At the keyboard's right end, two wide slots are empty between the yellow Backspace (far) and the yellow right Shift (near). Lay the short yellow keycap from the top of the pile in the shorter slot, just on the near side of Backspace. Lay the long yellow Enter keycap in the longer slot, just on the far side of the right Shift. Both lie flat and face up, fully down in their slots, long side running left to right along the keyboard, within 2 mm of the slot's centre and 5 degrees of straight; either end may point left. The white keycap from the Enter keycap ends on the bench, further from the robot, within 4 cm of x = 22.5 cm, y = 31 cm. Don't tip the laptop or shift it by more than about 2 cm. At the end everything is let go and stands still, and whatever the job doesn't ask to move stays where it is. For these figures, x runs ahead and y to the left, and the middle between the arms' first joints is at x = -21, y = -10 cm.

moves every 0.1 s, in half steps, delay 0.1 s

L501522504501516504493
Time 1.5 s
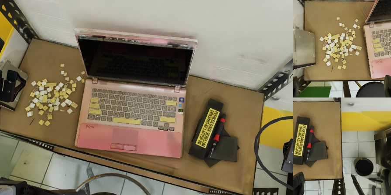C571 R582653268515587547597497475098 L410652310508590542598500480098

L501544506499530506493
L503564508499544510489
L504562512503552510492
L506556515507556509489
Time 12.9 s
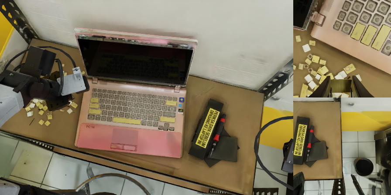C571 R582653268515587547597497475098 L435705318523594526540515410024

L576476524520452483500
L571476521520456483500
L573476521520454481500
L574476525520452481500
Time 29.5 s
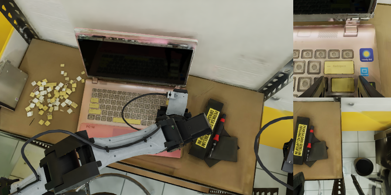C571 R582653268515587547597497475098 L516719313500574567600504495038

L502462500
L502426500
L492382503500498498500
L485346508501496494500
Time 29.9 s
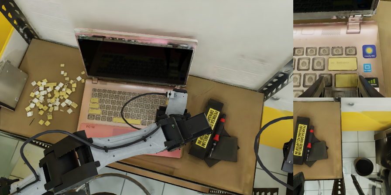C571 R582653268515587547597497475098 L515716312498576565600507494038

L455370514501492492500
L427414515499486494500
L407464516496484499500
L433494513494488503500
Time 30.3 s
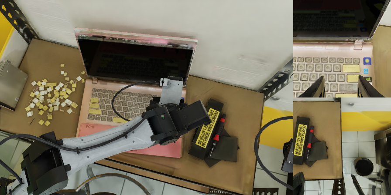C571 R582653268515587547597497475098 L506697313498577563600503498038

L439504512496488501500
L441500512498488496500
L425498512497486494500
L448484519501486490500
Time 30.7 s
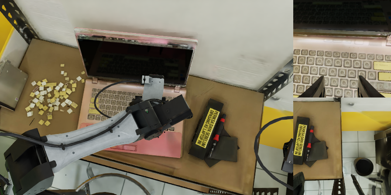C571 R582653268515587547597497475098 L494701313492581558600509502038

L450482523502486488495
L448490519500486488495
L430498517499486490500
L450492519501488492500
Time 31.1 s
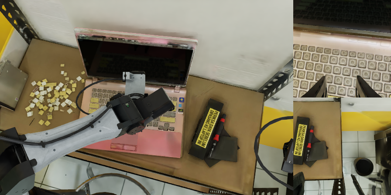C571 R582653268515587547597497475098 L483701314489583554599508509034

L452490520503488492500
L450492519501488492500
L430500517499488494500
L446494521501490494500
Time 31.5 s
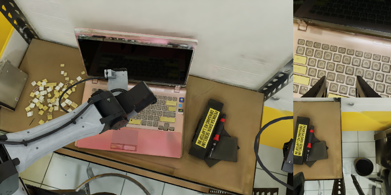C571 R582653268515587547597497475098 L470702316486586549598507517034

L448494521501490494495
L448496521501492494495
L430500521499490496500
L446496521501492496500
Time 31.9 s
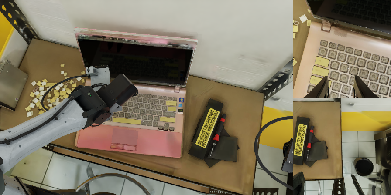C571 R582653268515587547597497475098 L460702317484587546597506522030

L449494523501492496500
L447496525499492496500
L429500525498490496500
L445498523500492498500
